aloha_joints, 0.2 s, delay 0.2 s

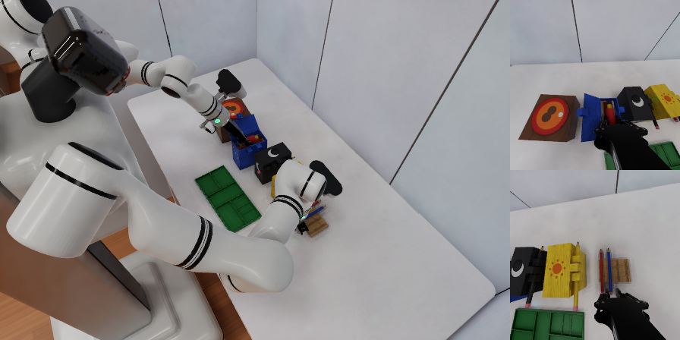R joints 36 97 -115 -68 -127 -67 205, 384 -191 28, 17 18 -97, 2 -98 -17, 21. L joints -36 -112 125 99 -12 -85 -61, 395 100 106, 50 -4 -87, -7 -100 0, 22. Camera 66 -501 847, 31 52 -80, 85 -52 0
[-0.624, -1.958, 2.178, 1.733, -0.209, -1.486, -1.073, 0.34, 0.632, 1.700, -2.015, -1.181, -2.209, -1.171, 3.586, 0.32]

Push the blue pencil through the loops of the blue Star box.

[-0.628, -1.944, 2.205, 1.715, -0.212, -1.459, -1.093, 0.00, 0.640, 1.724, -2.022, -1.131, -2.213, -1.138, 3.560, 0.31]
